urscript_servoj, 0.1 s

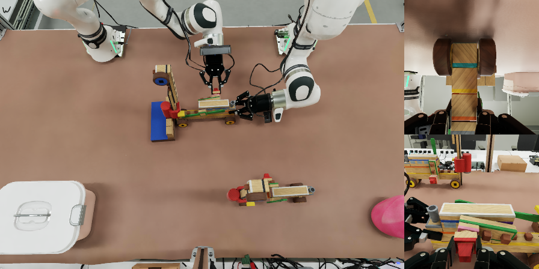R joints 44 37 38 -111 -99 106 134, 333 72 140, 88 6 -48, 8 -100 3, 31. L joints -36 27 13 -140 -113 106 -15, 394 139 96, 5 -97 -26, 100 5 1, 32. Camera 830 28 933, -35 -2 -94, 0 100 -2
servoj([0.7634, 0.6472, 0.6603, -1.9287, -1.7204, 1.8454, 2.3455]) # right
rq_move(167) # right
servoj([-0.6252, 0.4749, 0.2330, -2.4359, -1.9653, 1.8436, -0.2686]) # left
rq_move(163) # left

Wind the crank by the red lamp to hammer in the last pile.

servoj([0.7801, 0.7320, 0.6328, -1.9008, -1.7502, 1.8465, 2.3947]) # right
rq_move(254) # right
servoj([-0.6229, 0.4711, 0.2370, -2.4418, -1.9609, 1.8469, -0.2744]) # left
rq_move(254) # left
